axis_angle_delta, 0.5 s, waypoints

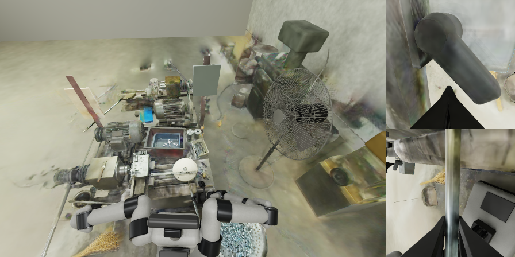R 235 -76 141, 12 70 -70, 26 -70 -66, 16. L 177 607 -11, 31 5 -95, -94 -15 -31, 0. Camera -114 -61 1286, 66 0 -75, 2 -100 2

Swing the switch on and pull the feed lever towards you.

right position: 6.5 -10.1 -0.1; rotation: -0.03 -0.02 1.00 28.8; gripper: 0.9
left position: 0.2 0.2 0.1; rotation: -0.71 -0.31 -0.64 0.2
